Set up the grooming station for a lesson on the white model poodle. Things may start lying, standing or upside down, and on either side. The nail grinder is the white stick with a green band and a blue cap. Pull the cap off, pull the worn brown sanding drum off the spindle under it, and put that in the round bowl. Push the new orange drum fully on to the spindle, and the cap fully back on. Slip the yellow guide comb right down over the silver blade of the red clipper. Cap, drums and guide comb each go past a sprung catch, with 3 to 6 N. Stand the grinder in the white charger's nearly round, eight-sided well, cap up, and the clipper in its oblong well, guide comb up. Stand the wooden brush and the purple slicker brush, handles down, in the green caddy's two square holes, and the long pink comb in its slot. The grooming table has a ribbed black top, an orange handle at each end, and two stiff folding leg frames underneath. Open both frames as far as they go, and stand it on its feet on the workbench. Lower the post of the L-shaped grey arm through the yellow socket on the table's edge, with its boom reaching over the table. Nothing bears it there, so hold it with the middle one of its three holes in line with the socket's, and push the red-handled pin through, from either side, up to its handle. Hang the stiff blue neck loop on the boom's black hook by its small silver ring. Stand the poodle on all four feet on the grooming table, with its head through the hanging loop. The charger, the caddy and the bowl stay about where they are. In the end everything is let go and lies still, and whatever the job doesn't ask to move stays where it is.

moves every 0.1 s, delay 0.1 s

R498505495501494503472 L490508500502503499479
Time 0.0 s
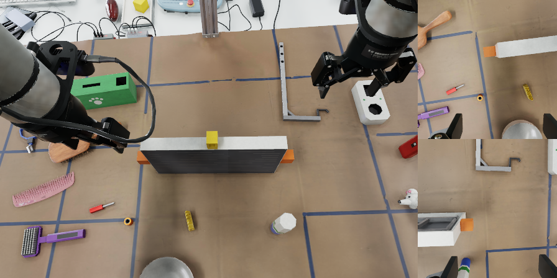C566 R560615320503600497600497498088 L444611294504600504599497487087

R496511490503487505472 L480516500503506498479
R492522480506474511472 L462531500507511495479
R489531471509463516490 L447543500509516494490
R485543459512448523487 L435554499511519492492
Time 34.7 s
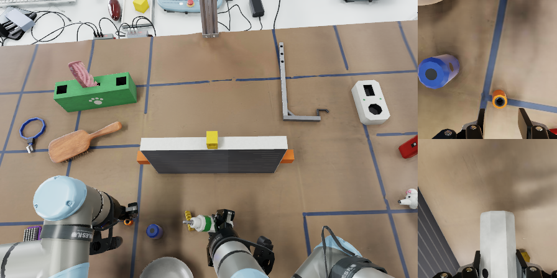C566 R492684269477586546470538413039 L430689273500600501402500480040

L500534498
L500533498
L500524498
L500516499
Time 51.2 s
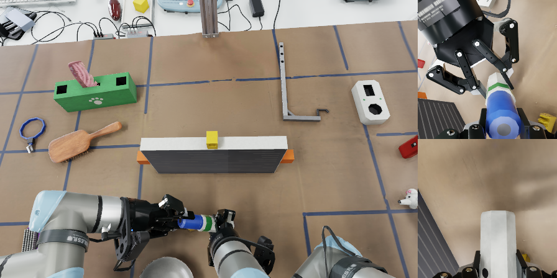C566 R493684269477586546470538413039 L478671269577564501445566449036

L480483500501500500518
L461479498498497501500
L446478497495495501486
R504487503498504501490 L427489495490488502486
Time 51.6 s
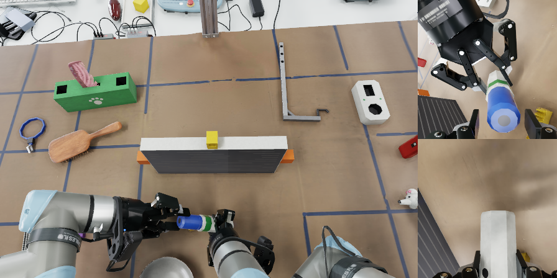C566 R492684269477586546470538413039 L474668269577564501445566449053

R509475506495508502490 L413500493485483503486
R521454514489520506490 L403510491482479503490
R531437521484530509490 L397517490480476503500
R544428528478543512490 L394520489478475503500
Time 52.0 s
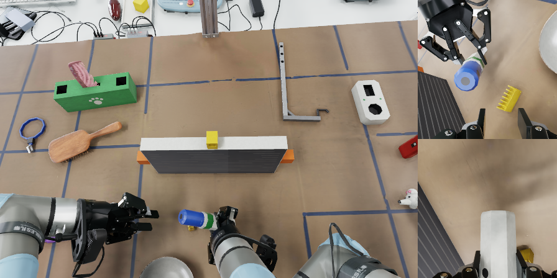C566 R494679271478587544463534414039 L454668268575567504451559436039

R553423533473553514490 L393522489478474503500
R562427538469564515490 L392523489477474503500
R568431540467572516490 L392524488477474503500
R571440542466578515490 L391524488477474503500
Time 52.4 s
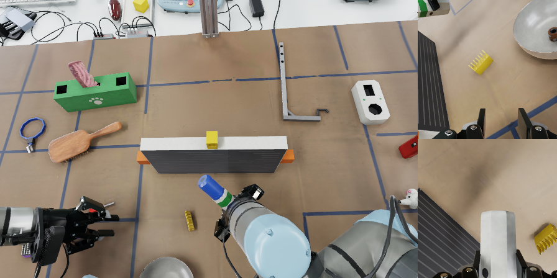C566 R506662279484593532428512431039 L428673266571570507465544417039

R573447543465582514490 L390524488477474503500
R573457543465584512490 L390524489477474504500
R572463543465585510490 L390525489477474504500
R571471543464586508490 L391525489478474504500
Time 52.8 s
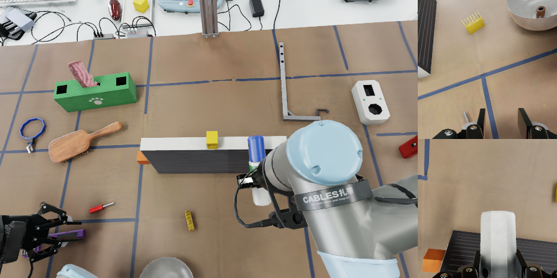C566 R523649290488598513401489491039 L402678264567574509483526405039

R570477543464586506490 L392525490478474504500
R569483543464586504490 L406522491481477503500
R569487543463586503490 L420519492483480502500
R568491543462585501490 L445514494488486501500
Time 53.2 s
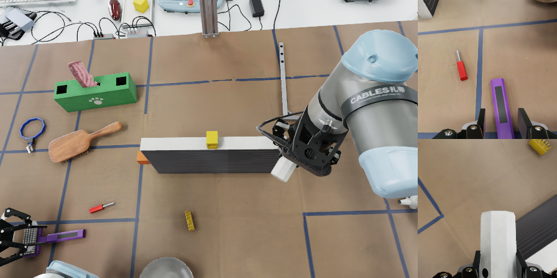C566 R539644300484599493421492561039 L376684261563577509503508400039

R568494544461585500490 L466509496493491501500
R568498544459584498490 L482506498496495500500
R567501544458583497490 L492503499
R567504544456582496490 L497502500
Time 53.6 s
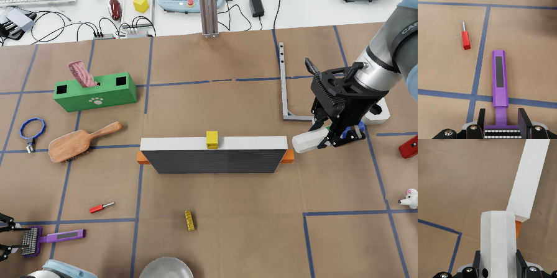C566 R555642311473593477480518596039 L366686260561579508513501401039

R567507544454581496490
R567510544452580496490
R567513544450579496490
R566517544447577496490
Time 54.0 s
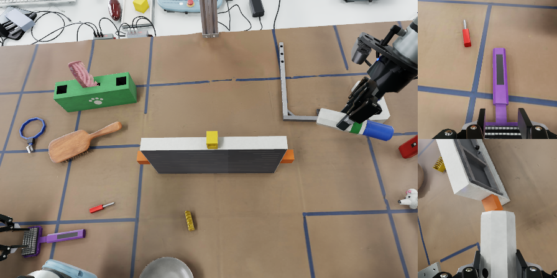C566 R571644321456584467542551575039 L365686260561579508514500401039

R566520545445576496490
R566524545443574497490
R567528545441572499490
R568533546439570500490
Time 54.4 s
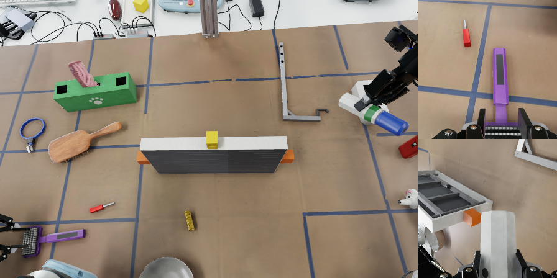C566 R586648332437570467573568508039 L365687260561579508514500401039

R568537546437569502490
R568544546436566505490
R567550546435564507490
R562554542440556508490
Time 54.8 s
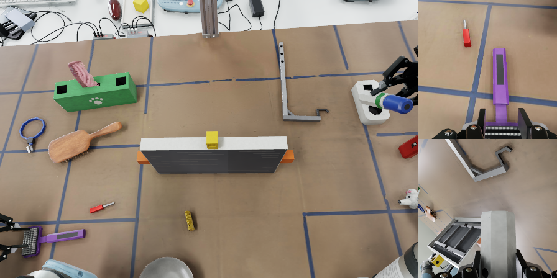C566 R604658345418553479550549429039 L365687260561578508513500401039

R557557539445550509490
R546553531456539509490
R537548525465530508490
R525534516477520506490
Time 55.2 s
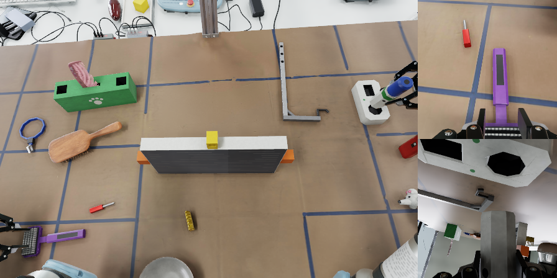C566 R615669353410542492517518403039 L365687260561578508513500401039

R515522510485512504490
R509512505492507502490
R504506502496503501490
R502503501
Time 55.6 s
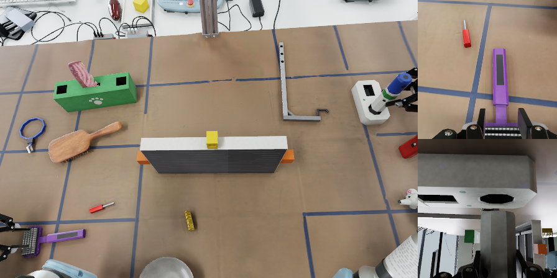C566 R620676356408538498504503400039 L365686260561578508513500401039

R502502501
hold
hold
hold
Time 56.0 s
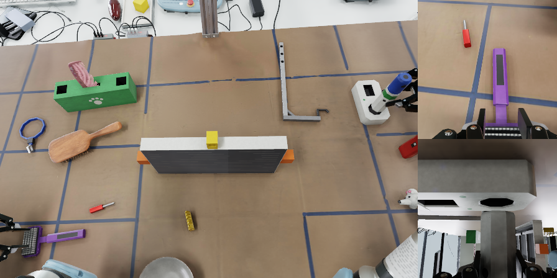C566 R621677356407538498503502400039 L365686260561578508513500401039

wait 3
R499504500500500501490 L507510499
R499508500 L514521499
R499510500 L521529500
R500512501500500502490 L525533501
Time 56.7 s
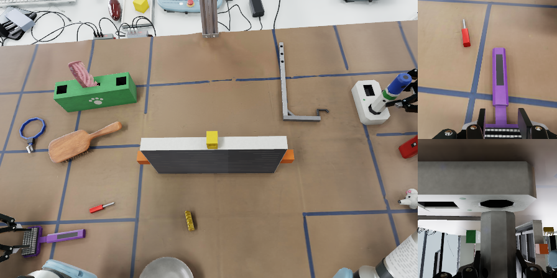C566 R621677356407537498503502400039 L366688260561579508513500401039

R500515501 L525532502
R500518500 L524530502
R500519500 L518522502
R500520500 L512515501
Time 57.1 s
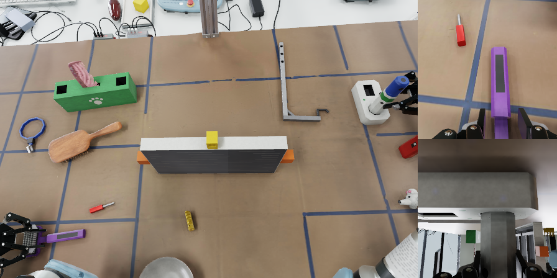C566 R620681356407536498503502400039 L372696261561579508513500401039

R500515500 L507508501500501500460
R500511500 L504503500500501500460
R500506500 L502501500500501500460
R500504500
